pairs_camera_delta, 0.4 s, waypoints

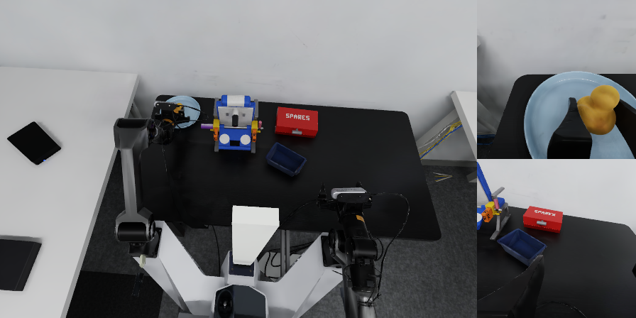R 317 84 819, 7 -67 74, 99 -3 -12, 100. L -271 -218 1156, 10 -61 78, 99 11 -4, 43. Camera 988, 2 -46 -89

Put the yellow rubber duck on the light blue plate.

R: position x=-4 y=-6 z=+4 rotation rx=-11.3 ry=-3.6 rz=+1.8 | L: position x=+5 y=+4 z=+21 rotation rx=+0.4 ry=+0.1 rz=+0.4 grip=-21
